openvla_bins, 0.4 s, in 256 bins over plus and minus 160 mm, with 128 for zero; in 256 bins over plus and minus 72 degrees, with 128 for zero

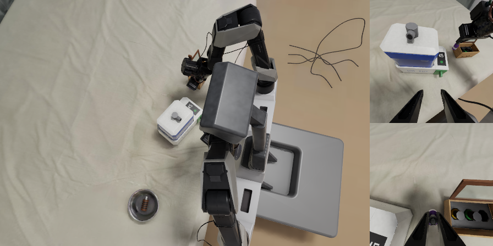R 29 -198 1041, -33 12 94, 46 -85 27, 11. L 95 22 897, -24 -12 96, 63 -77 7, 30. Camera 1051, 0 -29 -96

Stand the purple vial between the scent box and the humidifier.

128 139 161 128 128 128 1 126 98 182 114 127 130 80
